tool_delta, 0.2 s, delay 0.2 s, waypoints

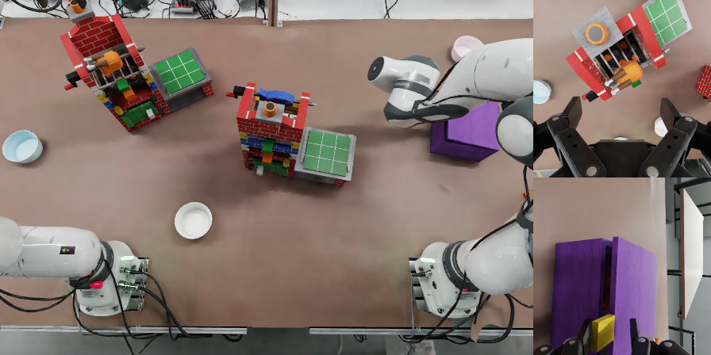R 600 933 566, 85 53 -3, 53 -85 -2, 40. L -466 571 617, 4 100 0, 100 -4 -6, 88. Camera 1063, 0 95 32, 100 0 0

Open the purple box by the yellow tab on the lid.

R488618492545501500499 L500500500500500500501
